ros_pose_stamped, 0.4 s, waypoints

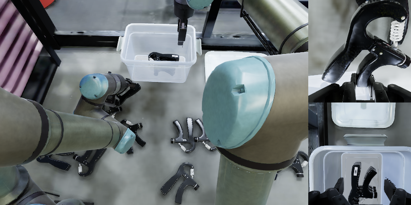R 691 -62 202, 0 0 -100, -100 2 0, 73. L 555 168 62, 61 -13 -79, 21 98 0, 24. Camera 75 1 765, 47 5 -88, 5 -100 -2
right_pose: {position: {x: 0.6912, y: -0.0621, z: 0.2025}, orientation: {x: 0.700, y: -0.714, z: -0.002, w: 0.002}}
right_gripper: {position: 0.0733}
left_pose: {position: {x: 0.5554, y: 0.1685, z: 0.0615}, orientation: {x: 0.102, y: 0.939, z: -0.034, w: 0.326}}
left_gripper: {position: 0.0244}

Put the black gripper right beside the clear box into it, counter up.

right_pose: {position: {x: 0.6914, y: -0.0623, z: 0.2025}, orientation: {x: 0.700, y: -0.714, z: -0.001, w: 0.002}}
right_gripper: {position: 0.0728}
left_pose: {position: {x: 0.5386, y: 0.1273, z: 0.0775}, orientation: {x: -0.048, y: 0.948, z: -0.180, w: 0.259}}
left_gripper: {position: 0.0001}
